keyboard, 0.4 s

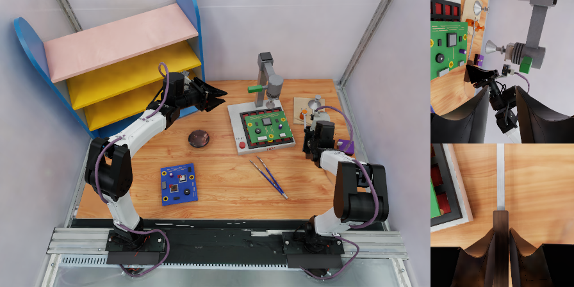R 339 909 548, 9 64 76, 99 0 -11, 16. L -6 698 622, 75 31 58, 24 -95 19, 31. Camera 966, -3 85 52, 100 4 0

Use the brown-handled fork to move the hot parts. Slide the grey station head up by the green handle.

R> d1 s1 x16 L> x1
